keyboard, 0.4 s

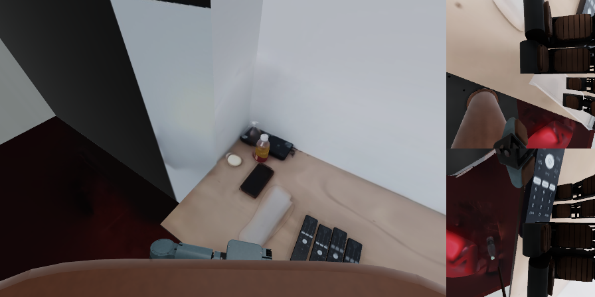R 338 663 -90, 28 94 -18, -88 18 -44, 39, tips -66 -72 107, -81 -125 116, -57 -134 114, -14 -81 61, 6 -92 52. L 89 677 97, 0 99 -15, 98 3 20, 77, tips -77 69 112, -89 154 115, -68 172 112, -12 83 62, 8 92 53. Base. Camera 712, 0 73 68, 100 0 0

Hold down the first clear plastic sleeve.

R> a5 f20 w3 i9 j8 x39 L> x1
